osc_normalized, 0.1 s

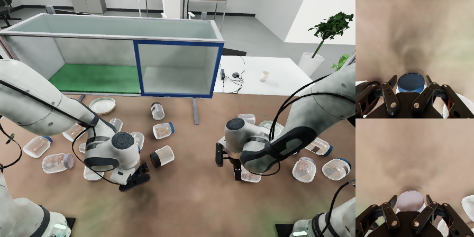R 281 -292 30, -5 -29 -96, 99 -15 0, 88. L 224 228 30, 9 6 -99, -45 89 2, 88. Camera -144 34 822, 71 -1 -71, 2 -100 3

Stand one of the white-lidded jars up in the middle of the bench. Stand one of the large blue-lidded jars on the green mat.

[-0.006, -0.001, 0.005, 0.000, 0.000, 0.000, -0.93, 0.000, 0.000, 0.000, 0.000, 0.000, 0.000, -0.94]
